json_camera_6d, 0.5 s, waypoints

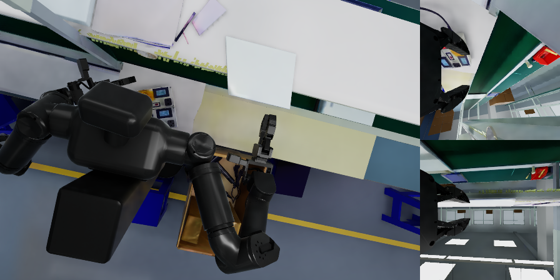R 225 -85 911, 21 -97 -8, 7 9 -99, 46. L -366 -279 1121, 71 -39 59, 66 9 -74, 90. Camera 1401, 8 10 -99
{"right": {"position": [0.225, -0.085, 0.911], "rotation": [-0.975, -0.205, -0.090, 0.073, 0.092, -0.993], "gripper": 0.046}, "left": {"position": [-0.366, -0.279, 1.121], "rotation": [-0.235, -0.918, -0.318, 0.665, 0.087, -0.742], "gripper": 0.090}}

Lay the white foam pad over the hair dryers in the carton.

{"right": {"position": [0.229, -0.125, 0.949], "rotation": [-0.973, -0.212, -0.091, 0.070, 0.104, -0.992], "gripper": 0.045}, "left": {"position": [-0.366, -0.279, 1.121], "rotation": [-0.236, -0.918, -0.319, 0.666, 0.086, -0.741], "gripper": 0.090}}
